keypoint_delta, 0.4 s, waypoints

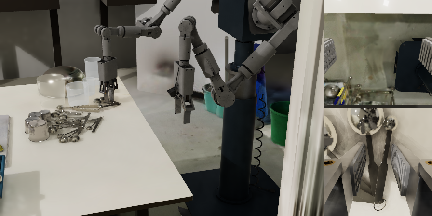R -256 823 2023, 0 100 0, 59 0 81, 27. L 71 663 1447, -2 100 -2, -29 1 96, 81. Base. Camera 838, 0 40 92, 100 0 0

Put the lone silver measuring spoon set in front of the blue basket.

R500500501505500506496500493 L500500500500500500500500500 B500500500
